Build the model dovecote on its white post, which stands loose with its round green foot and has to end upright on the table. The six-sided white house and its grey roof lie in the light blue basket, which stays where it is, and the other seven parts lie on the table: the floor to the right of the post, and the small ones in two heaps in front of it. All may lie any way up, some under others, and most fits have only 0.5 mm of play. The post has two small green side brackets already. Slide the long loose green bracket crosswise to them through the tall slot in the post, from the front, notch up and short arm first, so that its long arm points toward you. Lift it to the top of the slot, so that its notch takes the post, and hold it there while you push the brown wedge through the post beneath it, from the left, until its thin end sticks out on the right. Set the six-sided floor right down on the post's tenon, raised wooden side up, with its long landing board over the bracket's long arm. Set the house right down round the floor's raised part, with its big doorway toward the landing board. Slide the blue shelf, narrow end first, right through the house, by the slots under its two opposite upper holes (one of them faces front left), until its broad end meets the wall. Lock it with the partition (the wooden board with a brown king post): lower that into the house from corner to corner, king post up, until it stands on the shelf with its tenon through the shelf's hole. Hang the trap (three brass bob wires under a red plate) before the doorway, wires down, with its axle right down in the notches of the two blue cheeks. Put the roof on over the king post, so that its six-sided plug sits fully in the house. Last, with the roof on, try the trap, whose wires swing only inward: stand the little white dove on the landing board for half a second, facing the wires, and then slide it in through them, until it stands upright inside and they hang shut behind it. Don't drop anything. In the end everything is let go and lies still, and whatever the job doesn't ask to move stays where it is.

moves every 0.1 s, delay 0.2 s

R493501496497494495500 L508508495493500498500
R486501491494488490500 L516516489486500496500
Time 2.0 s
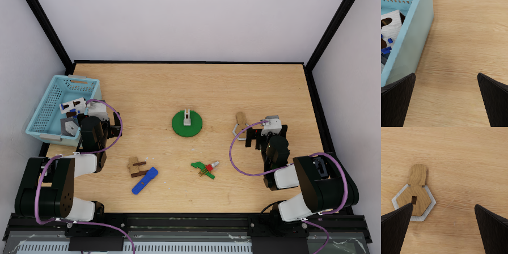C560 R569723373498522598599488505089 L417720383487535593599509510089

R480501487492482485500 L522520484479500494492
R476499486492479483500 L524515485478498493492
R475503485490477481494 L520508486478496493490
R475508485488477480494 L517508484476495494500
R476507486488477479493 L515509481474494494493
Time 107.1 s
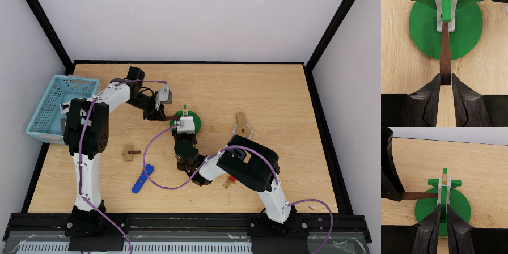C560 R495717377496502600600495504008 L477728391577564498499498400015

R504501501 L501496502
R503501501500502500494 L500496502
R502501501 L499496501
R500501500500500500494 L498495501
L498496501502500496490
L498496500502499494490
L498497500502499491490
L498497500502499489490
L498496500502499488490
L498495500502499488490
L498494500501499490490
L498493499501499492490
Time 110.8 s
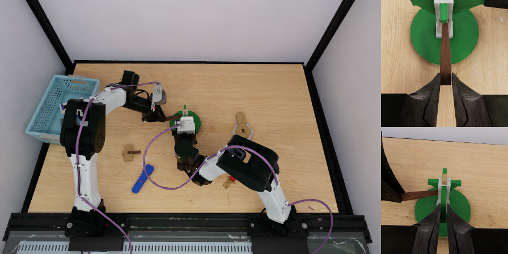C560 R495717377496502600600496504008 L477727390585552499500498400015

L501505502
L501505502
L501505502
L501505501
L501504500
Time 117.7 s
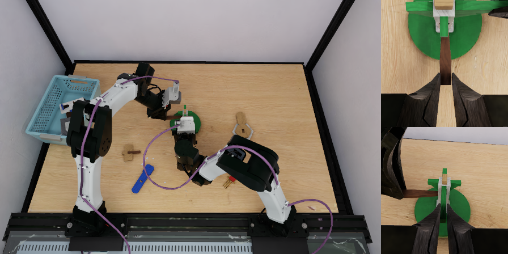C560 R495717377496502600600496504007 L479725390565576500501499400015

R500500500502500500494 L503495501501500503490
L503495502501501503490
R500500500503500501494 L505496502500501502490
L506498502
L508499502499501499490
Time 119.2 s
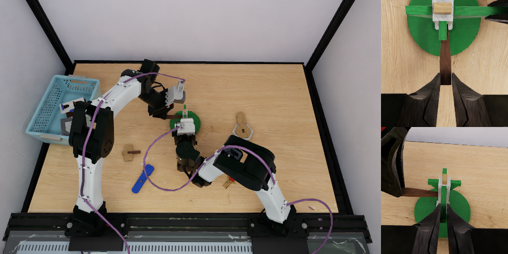C560 R495717377496499600600496504007 L479723389558582501504498400015

L516504504503502496490
L516504505503502496490
L516504505503503496490
L516504505503503496490
L516504505503503496490
L516503505503503495490
L516504505503503495490
L516504505503503495490
L512503505503502495490
L509503505503502495490
L508504505503502495490
L506503505503502494490
L503504505503502494490
R500500500501501500494 L500503505503502494490
L497503505503502494490
R500499500502501500494 L498503505502502494490
R500499500503500500494 L498503505502502494490
R500499500504500500494 L498503504502502494490
R500499500504500500494 L498503504502502494490
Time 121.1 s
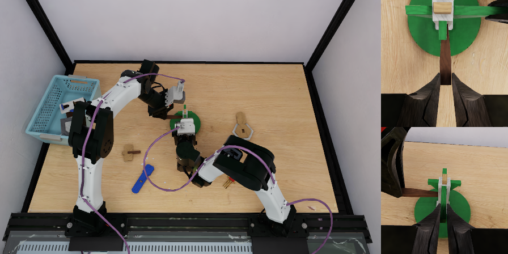C560 R495717377496498600600496504007 L479723389558581501503499400015

R500498500503500500494 L498503504502502494490
L498503504502502495490
L498502504502501496490
L498501503
L499500503
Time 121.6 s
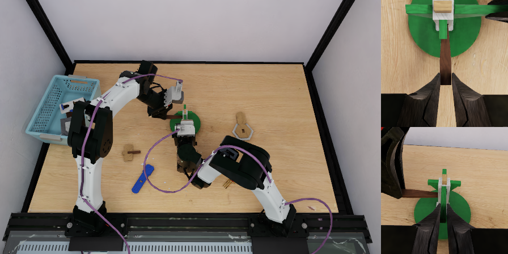C560 R495717377496495600600496504007 L479724390562579501502499400015

L499499503
L498499502
L498499502
L499499502
L499499502
L498499502
L499499502
L499499502
L499499502
L500500502500500500490
L501500502499500499490
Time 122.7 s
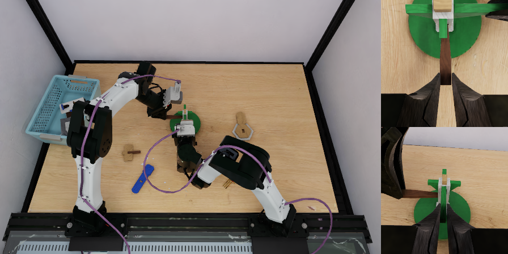C560 R495717377496495600600495504007 L479724390563578501501500400015

L502501502500500498490
L503501502501500497490
L505501501502500497490
L506501501503500497490
L508500501501500498490
L509500501499500500490
L511499501497500501490
L512498502496500502490
L514498502497500501490
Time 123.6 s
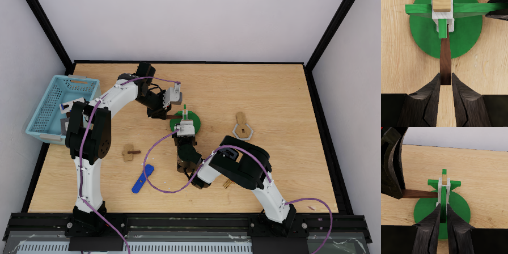C560 R495717377496495600600495504007 L479724390563577502501502400015

L516500501499501499490
L516501502
L516502502500501497490
L516502502500501497490
L515502502500501497490
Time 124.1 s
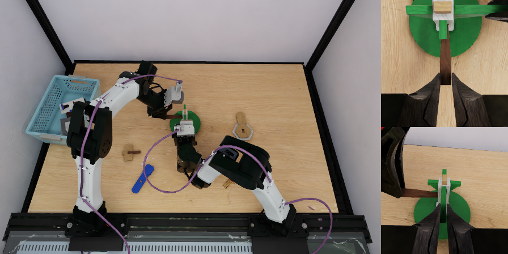C560 R495717377496495600600495504007 L479723390561579502502500400015

L515502502500502497490
L516501502500502497490
L515501502501502497490
L514501503501502497490
L513501503501502497490
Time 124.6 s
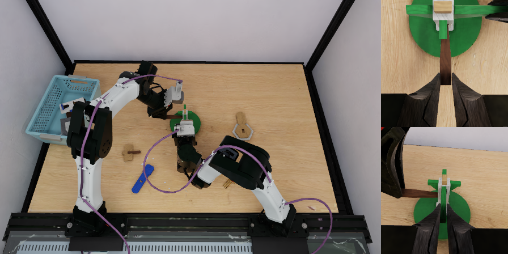C560 R495717377496495600600495504007 L479723389561579502503500400015

R498499501 L511501503500502497490
R497500501 L510501503500502497490
R497499501 L510501502500502497490
R496500500 L508501501
R496500500 L508501501
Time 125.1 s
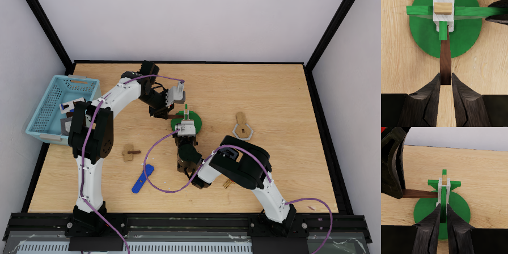C560 R496717377498495600600495502007 L481723390561579502502500400015

R496500500 L507501501
R496500500 L507501501
R496500500 L507501501
R496500500 L507501501
R496500500 L507501501
R496500500 L507501501
R496500500 L507501501
R496500500 L507501501
R496500500 L507501502500502497490
R496500500 L506502503500502496490
R496500500 L507502503500502495490
R496500500 L507503503500502494490
R496499500 L508503503500502493490
R497500500 L508504504500503493490
R497500500 L511504503500503492490
R496500500 L513504502500503492490
R496500500 L514504502500503491490
R496500500 L515505503500503491490
R496499500 L516504503500503492490
R496500500 L517504502500503492490
R496500499 L517503502500503493490
R496500499 L517502502500503494490
R496500499 L517502502501503495490
R496500499 L518501502501503496490
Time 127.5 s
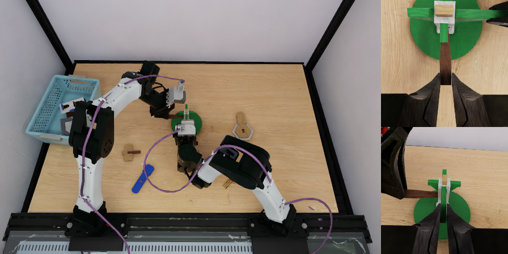C560 R496717377498495600600495502007 L481724390562578502503500400015

R496500499 L517501502501503496490
R496500500 L517501502501503496490
R497500500 L516501502501503496490
R497500500 L516501502501503496490
R497500500 L516501501501503496490
